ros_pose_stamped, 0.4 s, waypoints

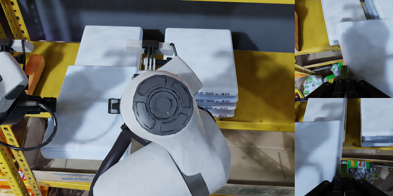R 382 22 512, 63 11 -77, 4 -99 -11, 0. L 392 205 508, 58 -34 -74, -25 -94 24, 0. Camera -108 -5 1101, 66 2 -75, 1 -100 -2
right_pose: {position: {x: 0.3820, y: 0.0224, z: 0.5124}, orientation: {x: -0.940, y: 0.001, z: -0.335, w: 0.061}}
right_gripper: {position: 0.0000}
left_pose: {position: {x: 0.3925, y: 0.2048, z: 0.5078}, orientation: {x: 0.929, y: -0.081, z: 0.325, w: 0.155}}
left_gripper: {position: 0.0000}

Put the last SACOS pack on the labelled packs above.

right_pose: {position: {x: 0.4820, y: 0.0331, z: 0.4924}, orientation: {x: -0.908, y: -0.013, z: -0.413, w: 0.068}}
right_gripper: {position: 0.0004}
left_pose: {position: {x: 0.4926, y: 0.1854, z: 0.4878}, orientation: {x: 0.901, y: -0.084, z: 0.403, w: 0.137}}
